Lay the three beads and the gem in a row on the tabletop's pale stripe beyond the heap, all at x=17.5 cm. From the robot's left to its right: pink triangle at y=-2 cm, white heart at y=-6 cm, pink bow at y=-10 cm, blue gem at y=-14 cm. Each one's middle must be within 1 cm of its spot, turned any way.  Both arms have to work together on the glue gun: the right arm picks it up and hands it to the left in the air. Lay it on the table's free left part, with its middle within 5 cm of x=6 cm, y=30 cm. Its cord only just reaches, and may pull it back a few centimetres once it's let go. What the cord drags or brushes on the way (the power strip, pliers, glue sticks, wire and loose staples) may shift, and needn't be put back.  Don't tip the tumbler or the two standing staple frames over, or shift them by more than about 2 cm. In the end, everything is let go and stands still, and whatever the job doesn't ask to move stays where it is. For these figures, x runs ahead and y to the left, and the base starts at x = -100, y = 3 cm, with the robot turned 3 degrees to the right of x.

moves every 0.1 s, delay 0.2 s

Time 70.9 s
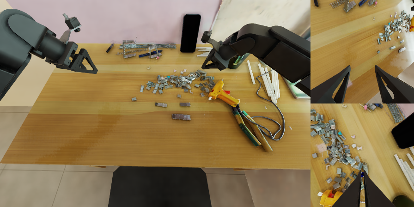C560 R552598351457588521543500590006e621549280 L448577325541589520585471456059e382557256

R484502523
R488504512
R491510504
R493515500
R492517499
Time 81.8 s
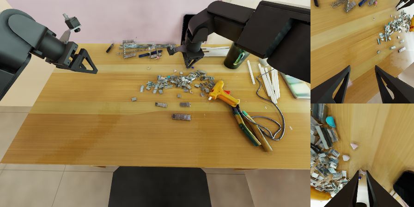C560 R540607361501600501485499599018e583532308 L448577325541589520585471456059e382557256

R489503498
R489503498
R488503498
R491502497
R496501498
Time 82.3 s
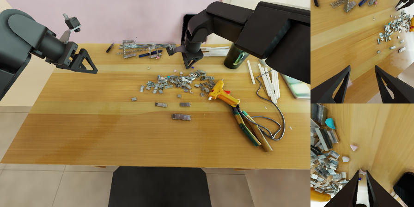C560 R539607361501600501485500599018e582533308 L448577325541589520585471456059e382557256

hold
hold
R500500500500500500514
R500501500500500500513
R500500499500500500508
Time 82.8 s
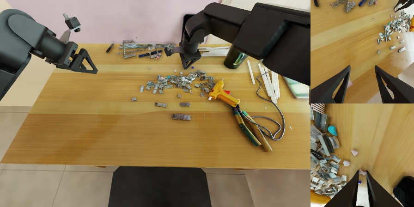C560 R538608361500600500485500599020e581533309 L448577325541589520585471456059e382557256

R500500499
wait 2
R501491500
R501481500
R496481500501507500500
R495485501502515500500
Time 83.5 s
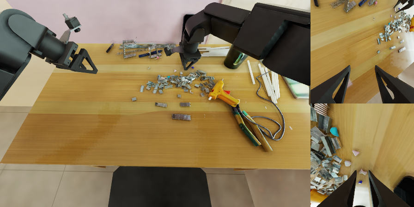C560 R537607360500600499485501599029e581533309 L448577325541589520585471456059e382557256

R498491497501516499500
R497493494500516499500
R495496493500516500500e509493498
R493497492500516501500e507490499
R499495494501515497500
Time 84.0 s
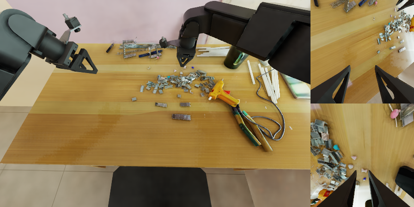C560 R533601360501600500511500599029e584533308 L448577325541589520585471456059e382557256

R497490496501515499500
R494491495501515500500
R493492495501516500500e502487501
R493496494500516501500e499486502
R501499497502513496500
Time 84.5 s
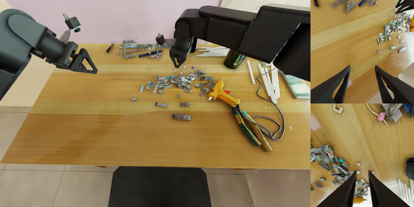C560 R526601356499600499545501589029e585532308 L448577325541589520585471456059e382557256

R500502499501507499500
R500506497
R502508499e495491503
R503510499e494489503
R506506502501500496500
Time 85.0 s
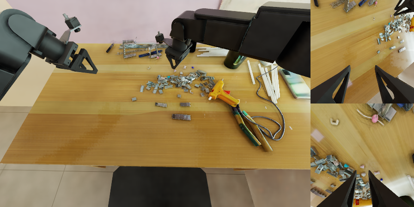C560 R524602355498600500559502581029e585530308 L448577325541589520585471456059e382557256

R501500505
R499500504
R499500503
R499499503e494491502
R499498503e494491502
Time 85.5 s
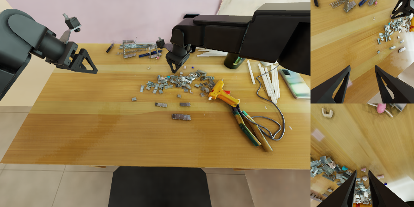C560 R525606354499600499560502580029e584529309 L448577325541589520585471456059e382557256

R500496503
R498494504
R498495504
R498496503
R500498502
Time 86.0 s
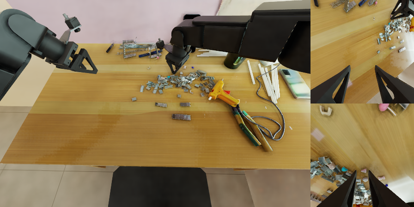C560 R525607354499600499559502581029e583528309 L448577325541589520585471456059e382557256

hold
hold
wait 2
R501503500
R503506499
R503507499
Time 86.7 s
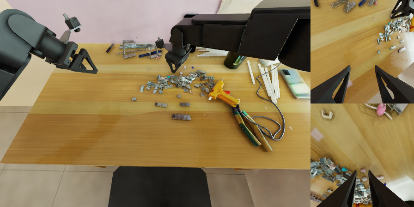C560 R525606354500600499559501581029e582527309 L448577325541589520585471456059e382557256

R502506499
R502507499e497497501
R501508498e496496501
R501504497499499499495
R500503498499500500495
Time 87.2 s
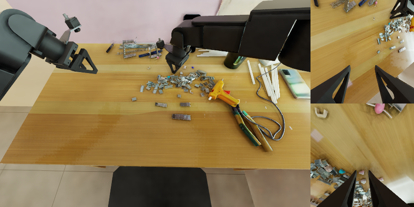C560 R526608355499600500559500580029e582527309 L448577325541589520585471456059e382557256

R501503498499500500495
R501503498500500500495
R501504498500500500495
R501503498499500500495
R502503498499500500495
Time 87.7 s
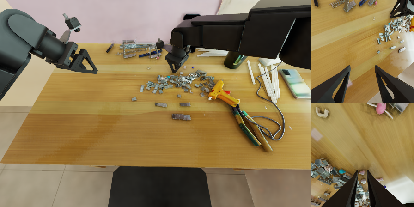C560 R525608355499600500559500581021e581526310 L448577325541589520585471456059e382557256

R502503499500500500495
R502503499500501500495
R501503498499500500495
R502502498499500500495
R502503499500501500495
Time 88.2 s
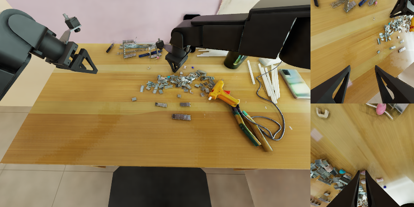C560 R525608355499600501559500581013e581526310 L448577325541589520585471456059e382557256

R502502499500500500495
R500502498499500500508
R500487498
R501471498
R499472501
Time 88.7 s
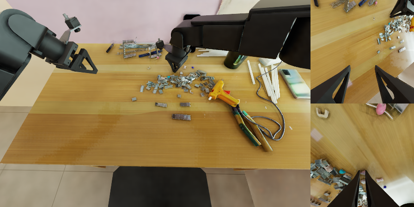C560 R525608355500600500559500581013e581526310 L448577325541589520585471456059e382557256

R500478506503499502500
R502489505
R502491503
R502491503
R501491503
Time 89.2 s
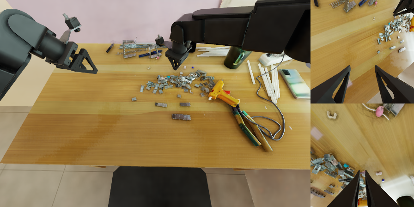C560 R525603354501600499558500581013e582523310 L448577325541589520585471456059e382557256

R501494503
R500495502
R500496502
R500496502
R500498502
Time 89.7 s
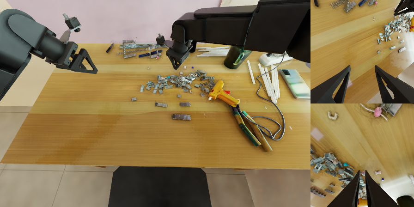C560 R526602354500600499559501581013e583523309 L448577325541589520585471456059e382557256

hold
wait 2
R488500508
R478500515
R471500517
R468501511
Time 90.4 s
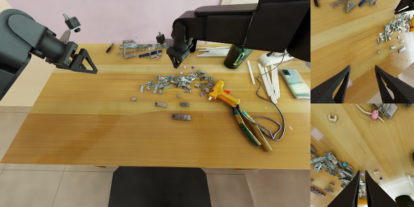C560 R525601356500600500559500581013e582522310 L448577325541589520585471456059e382557256

R480501506
R491507503e484498502
R494513499e487500502
R497515498500499497500
R493511498
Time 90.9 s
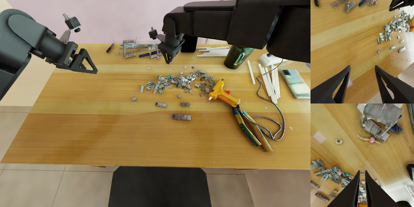C560 R518601361498600500560502580013e572522312 L448577325541589520585471456059e382557256

R493512497
R493514496
R494515494
R493513495
R493512495
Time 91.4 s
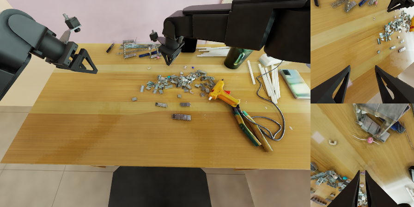C560 R518604362498600500560501580013e571523312 L448577325541589520585471456059e382557256

R493510495
R493509495e489500501
R493507495e489499501
R494505496499498498500
R493502498
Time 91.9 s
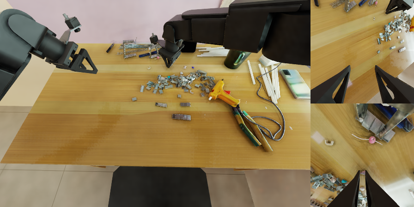C560 R518607361498600500560501580013e570524312 L448577325541589520585471456059e382557256

R492502498
R494502498
R497501498
hold
hold
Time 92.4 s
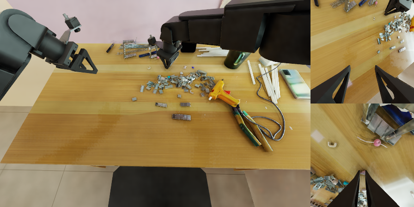C560 R517608361499600500559501581013e568524312 L448577325541589520585471456059e382557256

hold
hold
R500501499500500500514
R500501500500500500509
R500500500500500500505
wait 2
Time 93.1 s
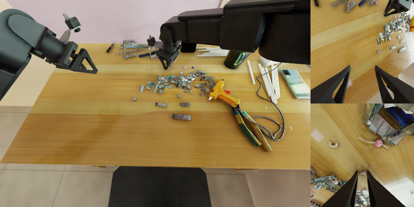C560 R516607360499600499559501581022e567524312 L448577325541589520585471456059e382557256

hold
R501490500
R501480500
R506481498501507500508
R512486496501514501508
R518493490499516501505
R519494491499517501500
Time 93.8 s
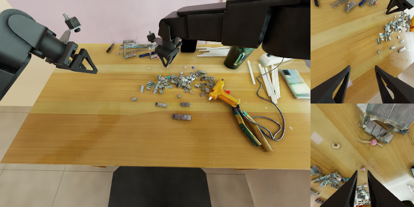C560 R517603360501600501565499576026e569521312 L448577325541589520585471456059e382557256

R513493489499516502500
R512492490500516503500
R514492490500516503500
R516492491500517502500
R514493491500517502500
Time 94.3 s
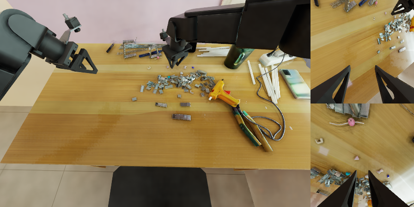C560 R525602356502600500586498550028e577520311 L448577325541589520585471456059e382557256

R512493490500516502500
R512496492500516502500
R512500492499515503500
R508506494499508503500
R504509495499502502500
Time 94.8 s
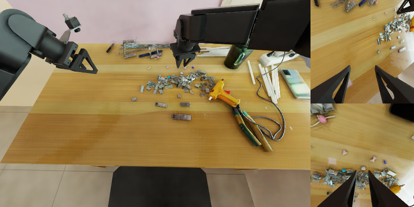C560 R531600354502600501598498521028e583521309 L448577325541589520585471456059e382557256

R503508497
R503506499
R503506500
R503507499
R503506500
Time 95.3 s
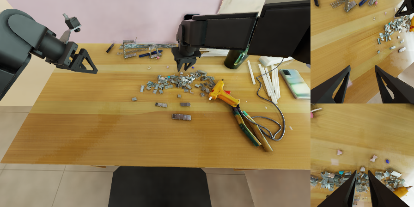C560 R532604352501600500599499517028e585524309 L448577325541589520585471456059e382557256

R503503501
R503500502
R503499502
R503499501
R503500501
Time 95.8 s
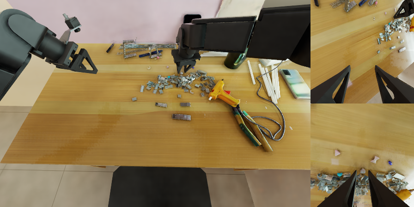C560 R532606351500600500599500517028e585525309 L448577325541589520585471456059e382557256

R503500501
R503500501
R503499501
hold
hold
hold
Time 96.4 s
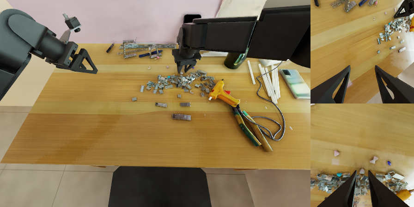C560 R532606352500600500599500516028e585525308 L448577325541589520585471456059e382557256

hold
R499502498
R499505497
R498506495
R499505496
R499503498
R499503499
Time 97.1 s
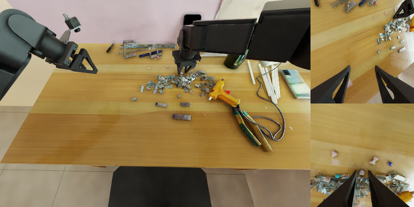C560 R533607351500600500599500516028e586526308 L448577325541589520585471456059e382557256

R499504498
R499504498
R499504497
R499504497
R499504497
R499504497
R499504497
R499504497
R499504497
R499503497
R499503497
R499503498
R499503498
R499503498
R499503498
R499503498
R499503498
R499503498
R499503498
R499503498499500500495
R499503498499500500495
R499503498499500500495
R498503497499499500495
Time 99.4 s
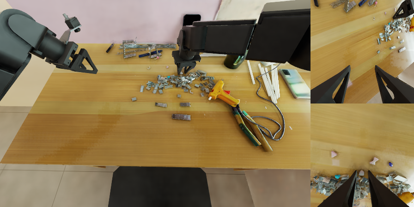C560 R532607351499600500599501516028e586527308 L448577325541589520585471456059e382557256

R498503497499499500495
R497503497499499500495
R496503497499499500495
R496503497499499500495
R496503497499499500495
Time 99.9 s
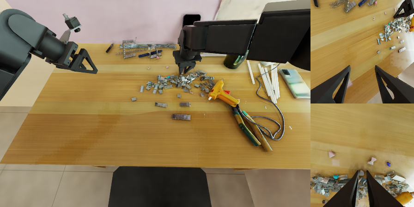C560 R533608352499600500599500515018e586527308 L448577325541589520585471456059e382557256

R496503497499499500495
R495503496499499500495
R495503496500499500495
R494503496500498500495
R495503497499499500495
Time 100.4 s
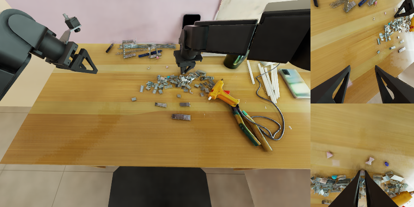C560 R534608352500600500599500514011e586527308 L448577325541589520585471456059e382557256

R495503497499499500495
R495487496499498500508
R494471496
R495472500
R496478506503499501500
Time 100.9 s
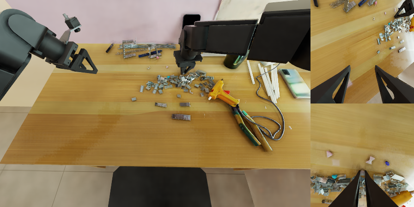C560 R534607350500600499599500515011e586526308 L448577325541589520585471456059e382557256

R499490503
R500494501
R500494501
R500494500
R500494501
R501496502
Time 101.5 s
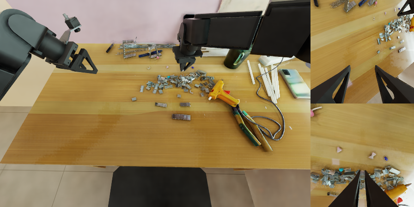C560 R532602351500600500599500516011e586523308 L448577325541589520585471456059e382557256

R502496503
R502496503
R502498502
hold
hold
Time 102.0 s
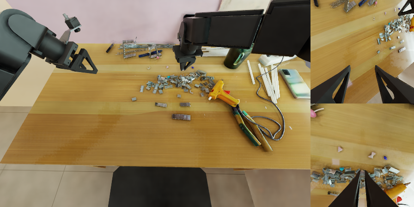C560 R532601351500600500599500516011e586523308 L448577325541589520585471456059e382557256

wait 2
R492500512
R486500521
R482499526
R477499520
R485499513
R492504507
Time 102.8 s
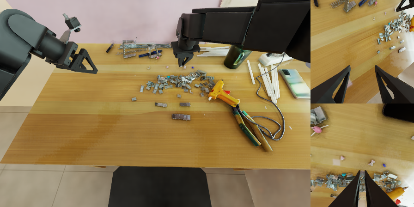C560 R530601358499600499599501515011e582523310 L448577325541589520585471456059e382557256

R494509502
R492512499
R490513496
R490513496
R490512497
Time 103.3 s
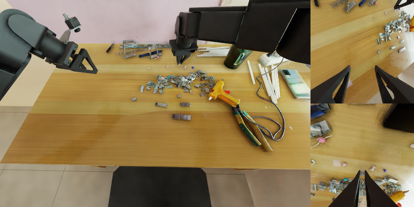C560 R530603361499600500599501514011e579523310 L448577325541589520585471456059e382557256

R490510497
R490510497
R490509497
R491508497
R491506497
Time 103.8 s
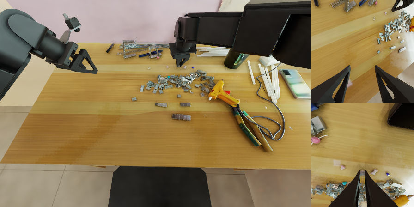C560 R529606361499600500599501514011e578526310 L448577325541589520585471456059e382557256

R491505497
R490505497
R490505497
R490505497
R493504496
R498502499
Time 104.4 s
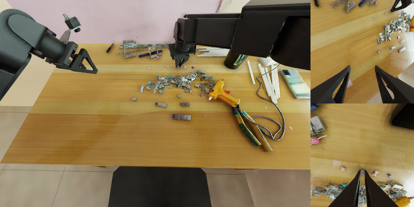C560 R528607361499600500599501515011e577526310 L448577325541589520585471456059e382557256

hold
hold
hold
R500500500500500500514
R499500499500500500509
R499500499
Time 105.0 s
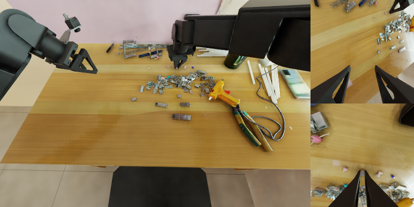C560 R527607360499600500599501516013e576527311 L448577325541589520585471456059e382557256

hold
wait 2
R499490500
R499480500
R507476490504497501536
R515474481509494503536
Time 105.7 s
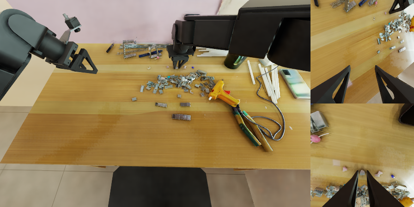C560 R527607360500600499599501515020e577526310 L448577325541589520585471456059e382557256

R525479471508493505523
R522487480504496503505
R515485480505495504500
R512480477508493505500
R521477469508492505500
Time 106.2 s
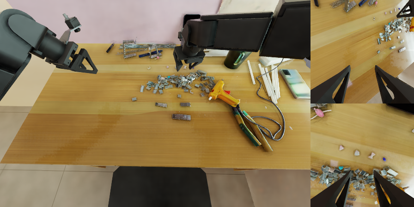C560 R533601350496599509597501524054e592522306 L448577325541589520585471456059e382557256

R519482483506497503500
R517485482506496503500e533500481
R519485479509493505500e539502475
R528488468507494506500
R525494479503498502500
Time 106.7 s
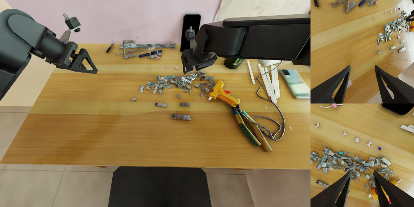C560 R538594341489597522593502536054e606521299 L448577325541589520585471456059e382557256

R520496481504496503500
R522496479507494504500
R538499470506495503500
R530501479503498501500
R525500479503498502500
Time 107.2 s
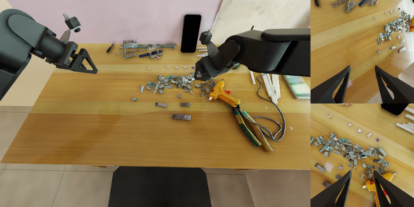C560 R548591331479592533589504546054e622521286 L448577325541589520585471456059e382557256

R523497478507494504500
R538499471507496503500
R532501480503500501500
R523500481503498501500e520500465
R517497482506495503500e518500464
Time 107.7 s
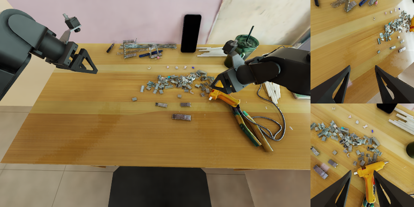C560 R561590321472587541584502554054e636520269 L448577325541589519585471456059e382557256

R526499481504499503500
R526496488505500502500
R517497490503499502500
R514503490501500500500
R513505493
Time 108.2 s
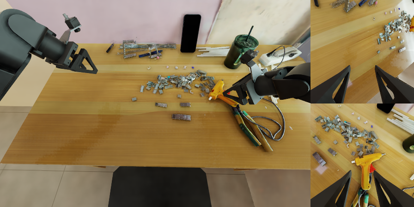C560 R567590314464582545579501561054e643519255 L448577325541589520585471456059e382557256

R510507493500501500500
R512505495
R513506495
R512505496501501500500
R512506496
